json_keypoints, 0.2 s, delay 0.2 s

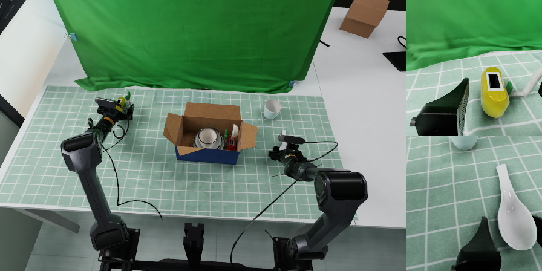R 387 -302 19, 69 -9 -72, -13 -99 -1, 59. L 566 416 34, 94 -13 -32, -15 -99 -3, 99. Camera -121 29 938, 52 1 -85, 6 -100 3
{"right": {"points": [303.6, -291.8, 105.1, 392.0, -263.3, 19.4, 381.4, -341.6, 18.9]}, "left": {"points": [453.0, 431.6, 73.2, 556.8, 357.0, 32.8, 574.3, 475.1, 36.1]}}

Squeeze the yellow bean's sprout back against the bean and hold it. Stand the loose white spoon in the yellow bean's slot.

{"right": {"points": [306.4, -293.6, 104.9, 396.2, -265.3, 20.3, 385.0, -344.6, 19.9]}, "left": {"points": [461.0, 428.7, 67.6, 564.4, 353.9, 26.4, 581.3, 472.5, 27.9]}}
